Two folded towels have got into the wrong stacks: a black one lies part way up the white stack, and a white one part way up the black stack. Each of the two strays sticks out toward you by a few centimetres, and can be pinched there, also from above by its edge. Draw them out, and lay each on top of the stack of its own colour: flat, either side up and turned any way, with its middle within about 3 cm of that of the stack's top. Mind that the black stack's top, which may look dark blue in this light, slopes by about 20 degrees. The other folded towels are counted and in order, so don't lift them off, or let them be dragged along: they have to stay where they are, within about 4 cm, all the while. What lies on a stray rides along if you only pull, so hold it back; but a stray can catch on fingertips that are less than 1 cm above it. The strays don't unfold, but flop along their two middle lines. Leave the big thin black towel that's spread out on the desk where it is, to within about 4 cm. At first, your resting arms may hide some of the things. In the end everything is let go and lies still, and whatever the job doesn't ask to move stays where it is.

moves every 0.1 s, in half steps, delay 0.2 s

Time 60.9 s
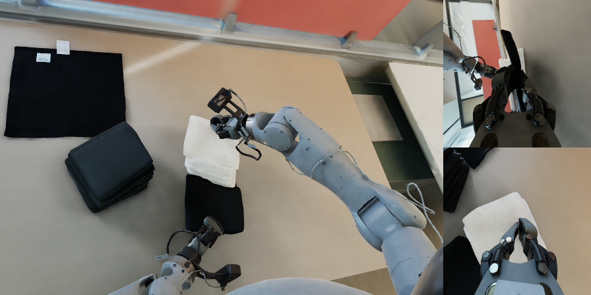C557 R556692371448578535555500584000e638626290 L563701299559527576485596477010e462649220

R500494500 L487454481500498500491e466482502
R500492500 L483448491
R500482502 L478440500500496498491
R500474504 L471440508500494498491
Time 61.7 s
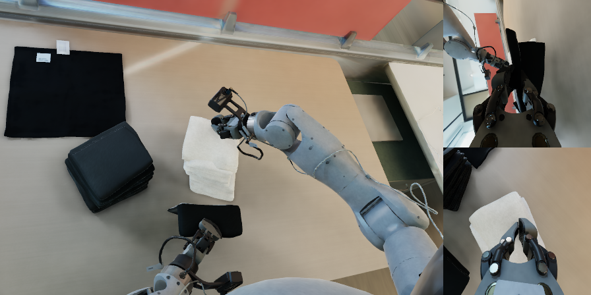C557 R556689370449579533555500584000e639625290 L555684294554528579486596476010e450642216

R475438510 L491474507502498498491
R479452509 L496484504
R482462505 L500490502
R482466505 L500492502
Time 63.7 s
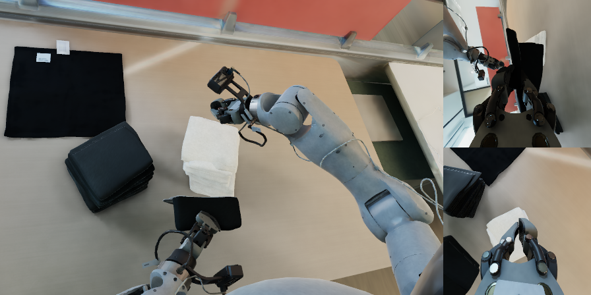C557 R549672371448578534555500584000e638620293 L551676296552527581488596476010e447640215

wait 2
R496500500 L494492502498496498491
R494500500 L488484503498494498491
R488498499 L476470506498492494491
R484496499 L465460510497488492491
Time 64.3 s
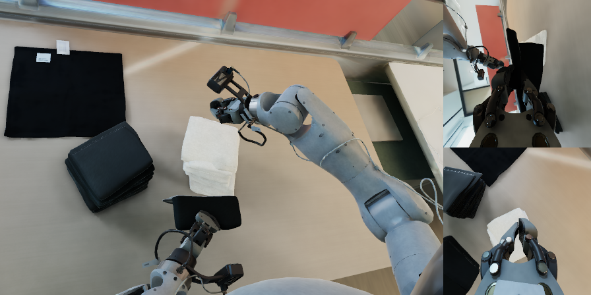C557 R549672371448578534555500584000e637620293 L551675297551527582489596475010e447639215

R482496499 L457450513495484490491
R482498501 L457444513495484490491
R486500501 L463456509497488492491
R484500499500498498500 L461460511497488492491
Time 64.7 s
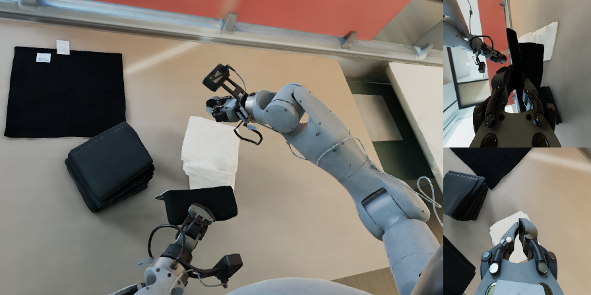C557 R545671371447578535555500584000e635620294 L544667299545526585498596472010e444637213

R482498499 L451458515495484490491
R484498499 L459464513499488492491
R484498499 L455474515499488492491
R482498501 L440480520495484490491
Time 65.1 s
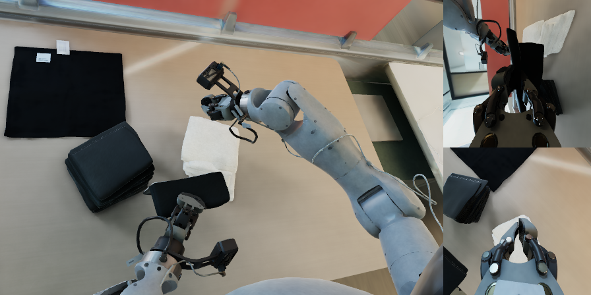C557 R542670370447578534554500584000e633620295 L536658302539526588507595469010e440633211

R484498499 L451484517497488492491
R486498499 L449492516497488492491
R484500499500498498500 L438498520495486490491
R484500499 L444498520496488494491
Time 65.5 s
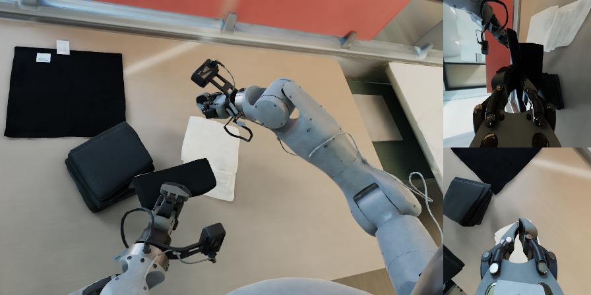C557 R538669370447578534554500584000e630620296 L526654306533526591517593468010e436629210

R484498499 L444500520496488494491
R482498501 L438504524497486490491
R484498501 L444506522496488494491e491484485
R484498499 L448510526496490496491
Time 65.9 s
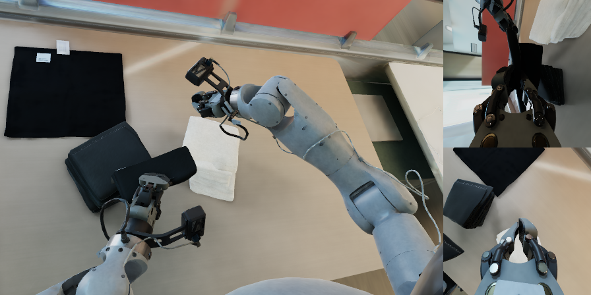C557 R534668370447578534553500585000e627620297 L514654310526526593527591467010e433624208

R484498499 L442514532496490494491
R486500499500498500500 L450514527498490496491
R486500501 L454516531498492496491
R482498501 L453524539496492494491
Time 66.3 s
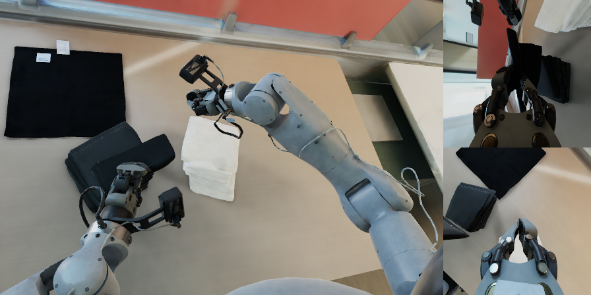C557 R531667370447578533553500585000e624619298 L504656316520527594534588467010e431621207

R482496499 L455520537498492498491
R484498499 L459518535500494498491
R484500499 L455524541500494496491
R484500499 L459522537498494496491
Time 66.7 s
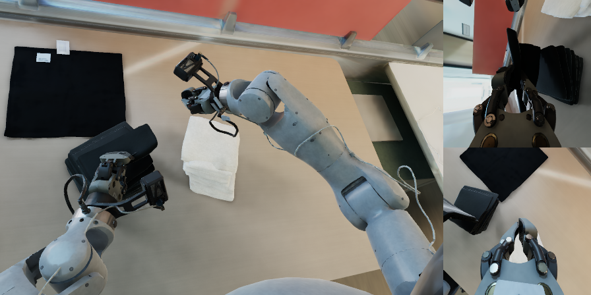C557 R527666370446578533553500585000e621619299 L495660323517528594538586467010e431621208

R484498499500498498500 L461522537498494496491
R482498501 L459526543498494498491
R484498501e482506499 L466522534
R484498499e480506499 L469520538
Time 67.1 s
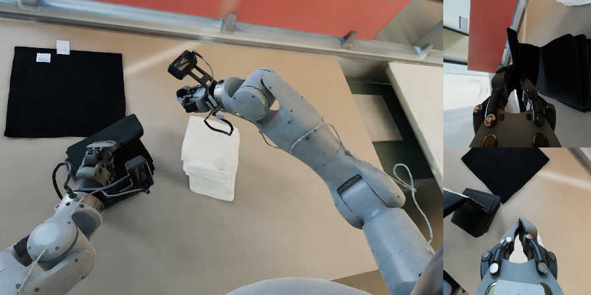C557 R524666370447578533552500585000e618619299 L487665331514529595542585468010e432623210

R478500496 L467528546500500498491
R484502497 L472522532e515520509
R484498499500498500500 L480522525e515522509
R482496501 L484532529
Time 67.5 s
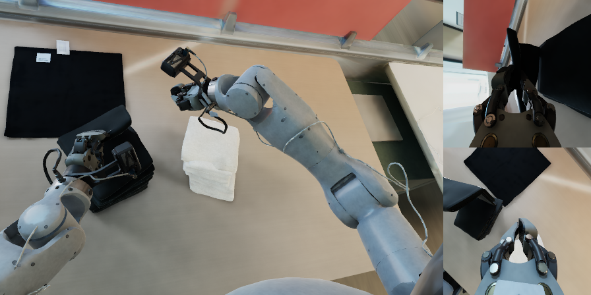C557 R520665370446578533552500586000e615619299 L481670339513529595543584468010e434626214

R474496498 L491536519
R474496498 L506532504
R474496498500498498500 L523526482
R472496500 L532520468
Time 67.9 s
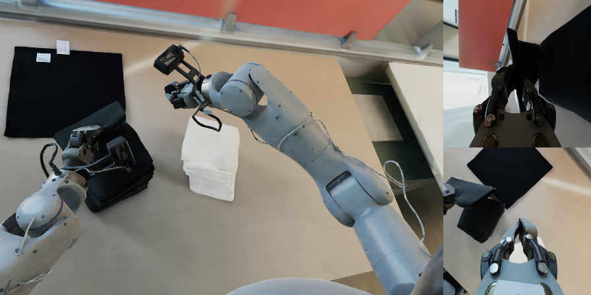C557 R516664370446578532551500586000e611618300 L478675343513529595543584469010e437630215

R465504492 L541514459
R457514485 L543510455
R450526476500498500500 L541510457
R444534470 L535514458
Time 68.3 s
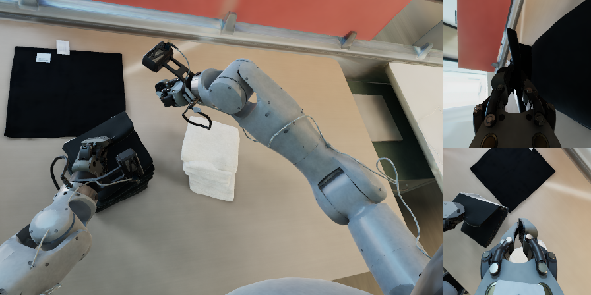C557 R509663369446578532551500586000e605617300 L485678337513529595543585469010e439632214

R461530477 L522510471
R460530475 L519514479
R454534475500498498500 L519516481
R456534471 L521518479
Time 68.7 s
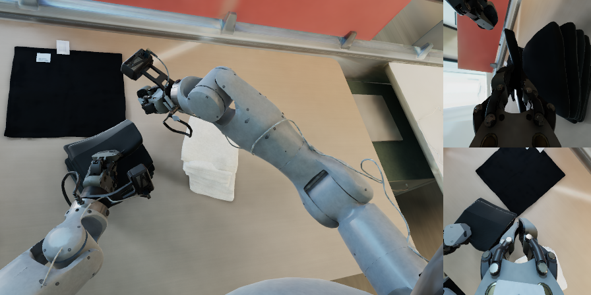C557 R500668365445578532550500587000e598618298 L490680331513529595543585469010e439632211

R456534471 L515518485
R450538470 L513516489
R456532471 L511514491
R460534473 L507512492
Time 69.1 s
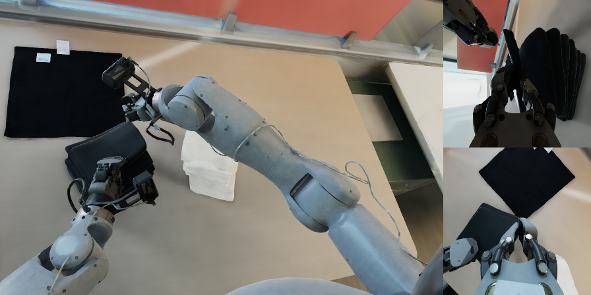C557 R490674360445578532549499587000e590619296 L494682329513529595543585469010e441634210

R460544475 L504512496
R466552470 L502510496
R476550472 L502506496
R491532485 L502502496
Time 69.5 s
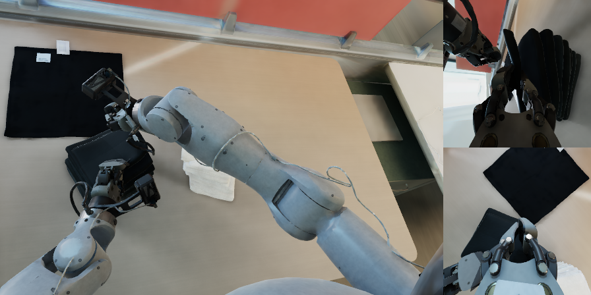C557 R482681355445578532549499587000e581619292 L495684328513529595543584468010e442635210

R497530488 L502502496
R497530490 L502502496
R497534488
R499522492
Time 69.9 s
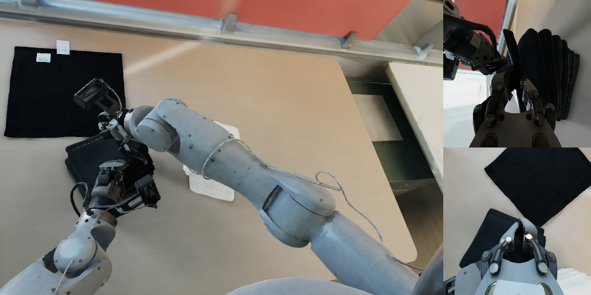C557 R479687353445578531549499587000e577620289 L495684328513529595543584468010e442635210

R499518492
R498518494
R499520492
R501520492
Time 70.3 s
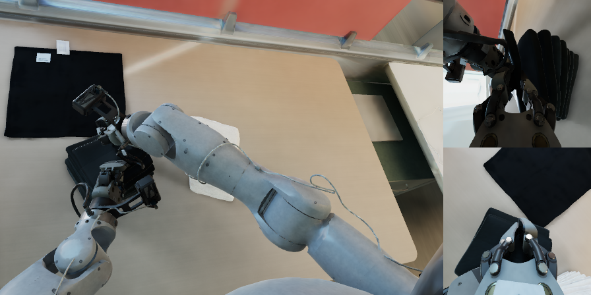C557 R478690352445578531549499587000e575621287 L495684327513529595543584468010e442635210

R503518492
R503520492
R501522492
R503518490
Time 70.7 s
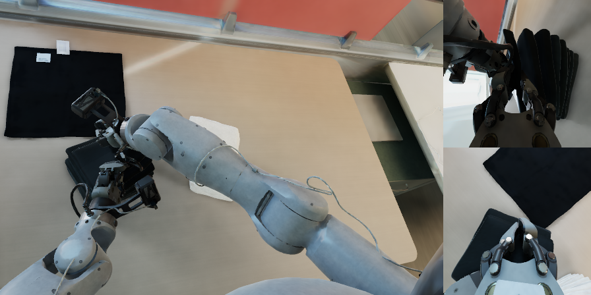C557 R478692351445577532549499587000e573621286 L495685327513529595543584468010e442635210

R505514492
R505514492
R506514494
R506512494
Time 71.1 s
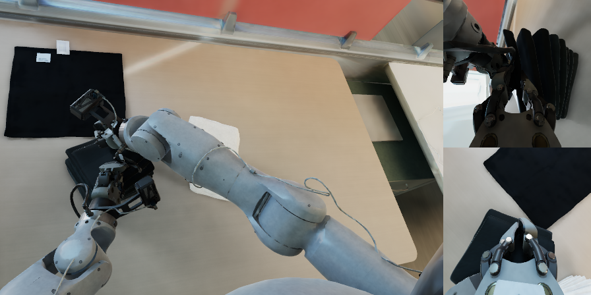C557 R477693351445577532549499587000e572620285 L495685327513530595543584468010e442635210

R506512494
R504510494
R504510494
R504510496
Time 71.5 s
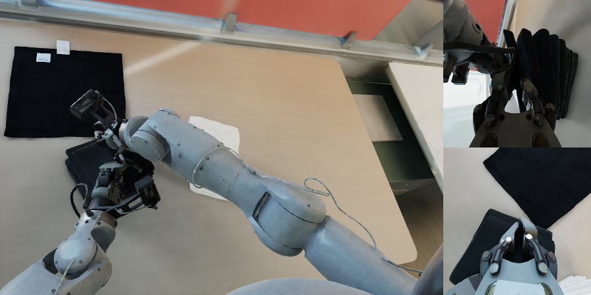C557 R477693351445577532549499587000e572621285 L495685327513529595543584468010e442635210

R504510496
R504510496
R504508496
R504508496
R504508496
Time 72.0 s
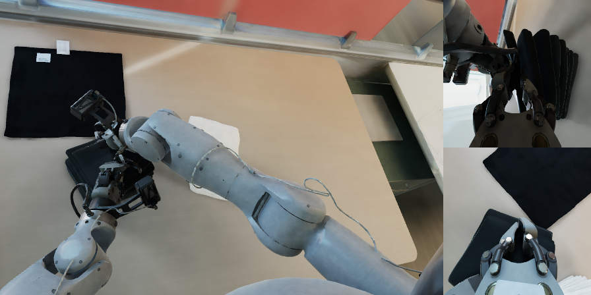C557 R477694351445577532549499587000e572620285 L495685327513529595543584468010e442635210

R504508496
R504508496
R504508496
R504508496
R504508496
R504508496
R504504496 L498498502500498500519
R502502496 L498498502500498500519
R502504498 L496498500500498500514
R504504500 L490504497
R502504500 L492506493
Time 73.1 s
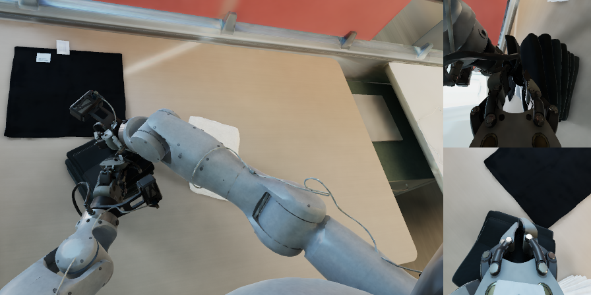C557 R477694350445578531549499587000e572621285 L496683328513528595544584469026e442635210

L495508488
L500506476
L502506468
L507506460
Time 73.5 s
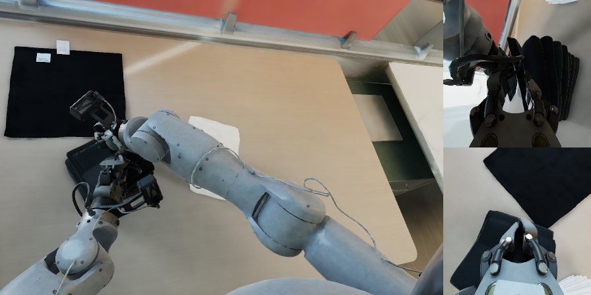C557 R477694350446578531549499587000e572620285 L496681327513527595544585470028e442635209

L507506456
R502496500 L501500452496500502506
R502492500 L495496450496500502506
R504484502 L480490448496498502511
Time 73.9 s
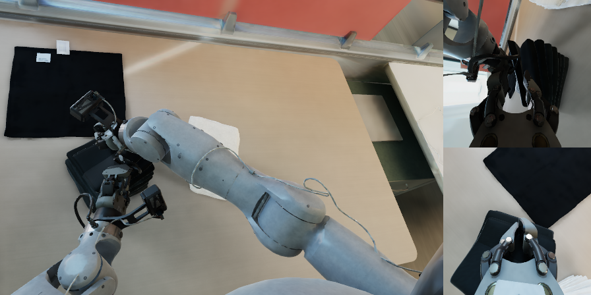C557 R477694350446578531549499587000e572621285 L498679320513527595544585470029e440632206

R504476502 L470486446496498502508
R508458505 L461482451496498502512
R510444507 L461484455496500502508
R521434513 L468492468496500502507
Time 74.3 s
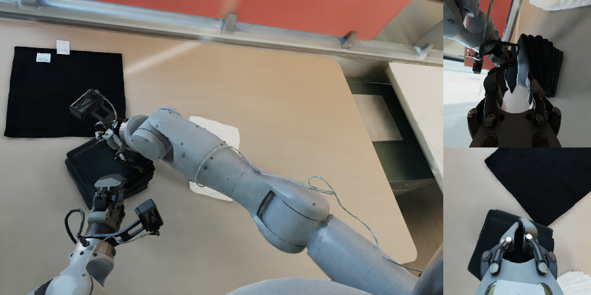C557 R478691349447579530549499587000e576621287 L495674311513527595544585470041e435625201

R533432516 L478500476
R527452518 L487504487
R535458520 L491508491
R549456519 L492510495
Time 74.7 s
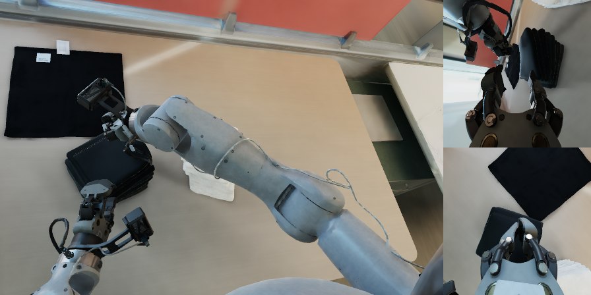C557 R483680350446579530549500587000e585622292 L491671306514528595544584469049e430617198

R552452526 L492510495
R554456528 L492512495
R558456526 L492512495
R558458526 L492510497
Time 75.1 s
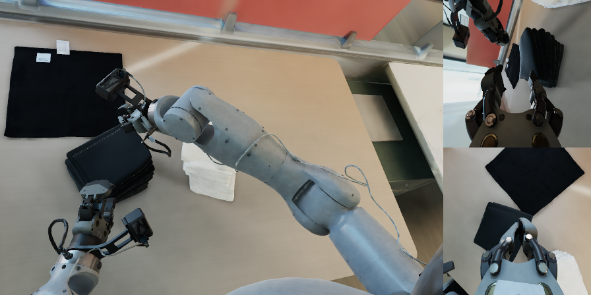C557 R492673353446579530549500587000e595621296 L491670305514528595544584469049e430616198

R539468521 L496506498
R529472516 L498504498
R527474512
R529474516
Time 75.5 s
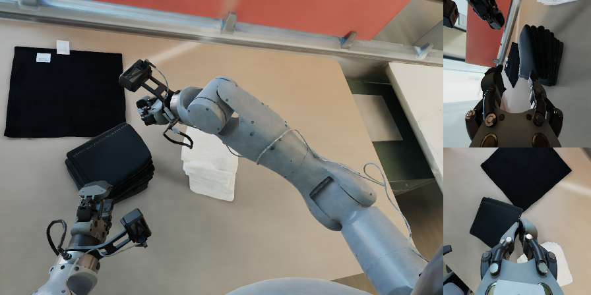C557 R501667357446579530549500587000e604620298 L490672305513529595544584469049e430616198

R523478514
R519480511
R514484507
R512486507
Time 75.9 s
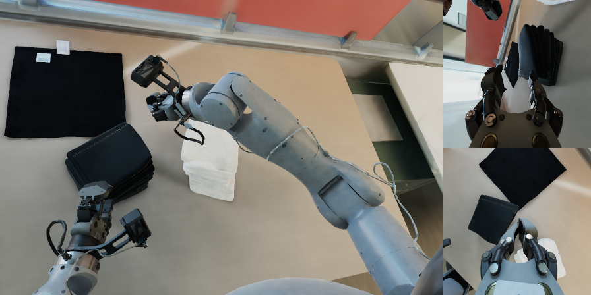C557 R507664359446579530549500587000e608620299 L490672305513529595544584468049e430616198

R510486507
R509484509
R510484507
R510486507
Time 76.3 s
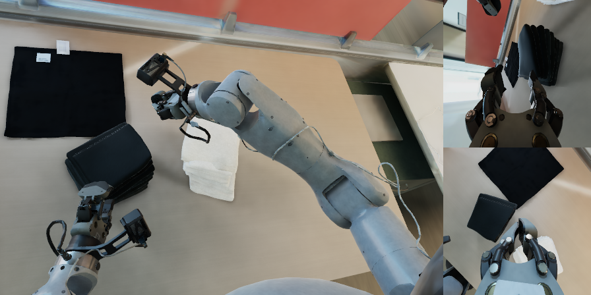C557 R509662359446579530549500587000e610619299 L490672305513529595544584468049e430616198

R504490504
R500492504
R498492502
R500492502
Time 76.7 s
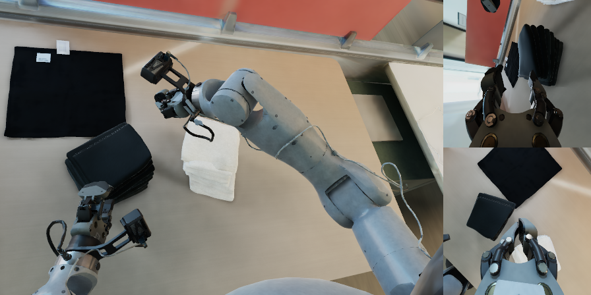C557 R511661360446579531549500587000e611619299 L490672305513529595544584468049e430616198

R500492502
R500494504
R500496502
hold
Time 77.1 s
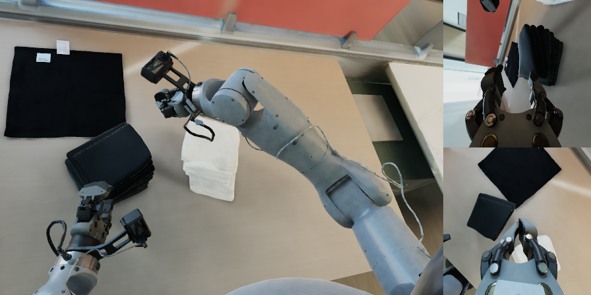C557 R511661360446578531549499587000e611619299 L490672305513529595544584468049e430616198

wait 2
R512498499500500500514
R526498500500502500507
R550500497498506500509
R569502495498508500500
